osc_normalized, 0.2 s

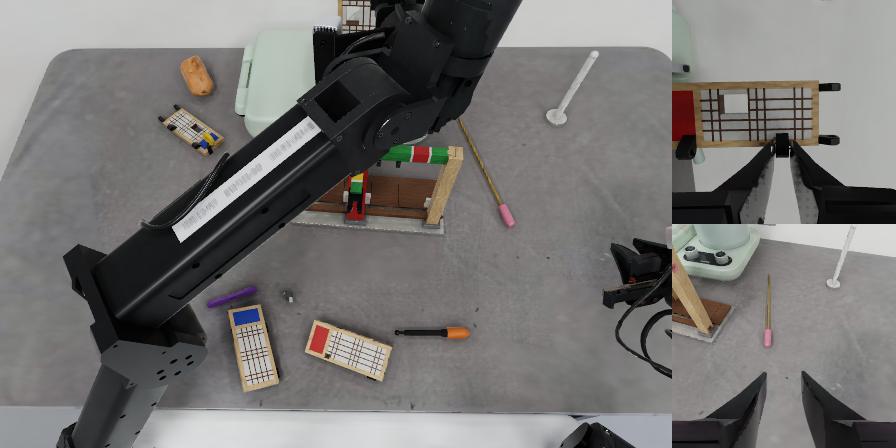R 248 -359 200, 80 15 -58, 20 -98 3, 26. L 446 -48 408, 97 17 -15, 15 1 99, 10. Camera -2 -1 702, 49 1 -87, 1 -100 0

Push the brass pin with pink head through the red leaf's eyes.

[0.001, 0.001, 0.003, 0.000, 0.000, 0.000, 0.41, -0.215, -0.236, -0.081, -0.130, -0.044, -0.039, 1.00]
